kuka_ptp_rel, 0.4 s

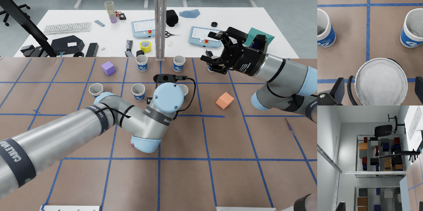R joints 72 -70 108 -222 -12 93, 606 -150 426, 49 87 0, -1 0 -100, 87. L joints -121 -108 -105 -30 105 -27, 540 -21 177, 50 0 -87, 0 -100 0, 88. Camera 201 0 734, 49 0 -87, 1 -100 0

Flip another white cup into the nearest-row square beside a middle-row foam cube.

R: GRIP(87.6)
L: PTP_REL {A1 0.02, A2 -0.11, A3 -0.06, A4 0.10, A5 -0.01, A6 0.04}
L: GRIP(61.6)
